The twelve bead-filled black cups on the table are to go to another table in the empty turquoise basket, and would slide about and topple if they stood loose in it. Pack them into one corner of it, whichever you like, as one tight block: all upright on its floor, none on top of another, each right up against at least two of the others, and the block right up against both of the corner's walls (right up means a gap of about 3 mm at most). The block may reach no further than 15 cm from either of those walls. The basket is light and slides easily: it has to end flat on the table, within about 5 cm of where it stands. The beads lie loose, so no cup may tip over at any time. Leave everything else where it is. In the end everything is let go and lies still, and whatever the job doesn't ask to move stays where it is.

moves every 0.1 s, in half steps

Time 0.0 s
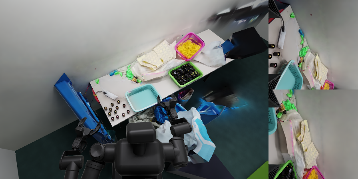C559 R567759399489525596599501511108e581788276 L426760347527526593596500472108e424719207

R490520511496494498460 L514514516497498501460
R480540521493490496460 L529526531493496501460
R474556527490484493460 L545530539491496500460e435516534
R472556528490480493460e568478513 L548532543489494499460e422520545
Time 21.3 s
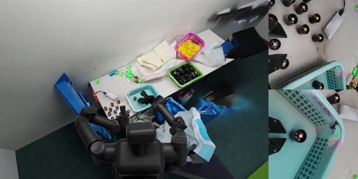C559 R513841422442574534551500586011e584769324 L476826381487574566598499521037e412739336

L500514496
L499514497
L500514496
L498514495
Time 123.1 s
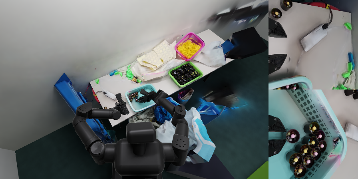C559 R513841421440578515525501597017e583752339 L463815403473575560591499542037e409733336

R468502506 L429506472501488503500e467482481
R469500507 L431510473501490503500
R474500507 L431514473502490501500
R488500505 L460512481500494500500
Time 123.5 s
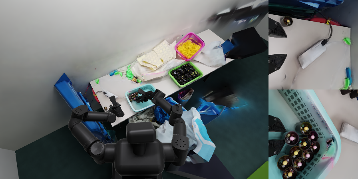C559 R507841422440578515525501597017e578752340 L450817398468574559587499549037e403732331

R495500502 L468522483497496501500
L467526485500496500500
L459528483500494500500e492498494
L477518488e499492502
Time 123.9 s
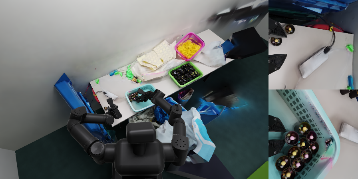C559 R507841422440578515525501597017e577752340 L443821396466574558586499551037e401732329

L489516494
L496520495
L491524495
L493520496
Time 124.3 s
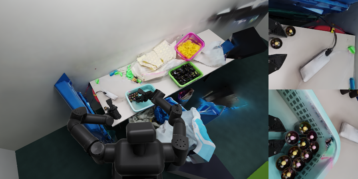C559 R507841422440578515525500597017e577752340 L442825395466574558586499551037e401733329

L496516495
L497516496499498502500
L497516496e511500510
L497514496
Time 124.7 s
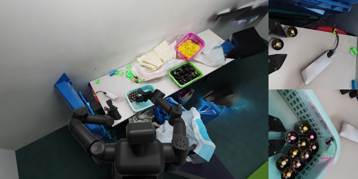C559 R507841422440578515525500597017e577752340 L442827395465574557585500552037e402734330

L495510497
L496506498
L499504497
L499504497
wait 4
